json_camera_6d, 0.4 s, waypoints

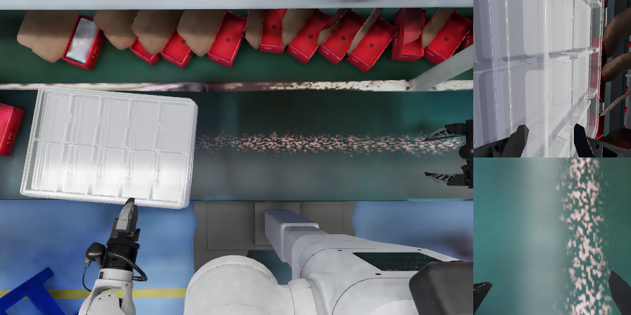R 467 -2 746, -48 6 88, 2 -100 8, 82. L -267 120 781, 6 -88 48, 4 -48 -88, 36. Camera 870, 0 -8 -100
{"right": {"position": [0.467, -0.002, 0.746], "rotation": [-0.879, -0.054, -0.474, 0.019, -0.997, 0.079], "gripper": 0.082}, "left": {"position": [-0.267, 0.120, 0.781], "rotation": [-0.998, -0.068, -0.006, 0.038, -0.478, -0.878], "gripper": 0.036}}

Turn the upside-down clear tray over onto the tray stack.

{"right": {"position": [0.467, -0.001, 0.746], "rotation": [-0.879, -0.054, -0.474, 0.018, -0.997, 0.080], "gripper": 0.082}, "left": {"position": [-0.272, 0.164, 0.748], "rotation": [-0.998, -0.068, -0.005, 0.040, -0.534, -0.845], "gripper": 0.036}}
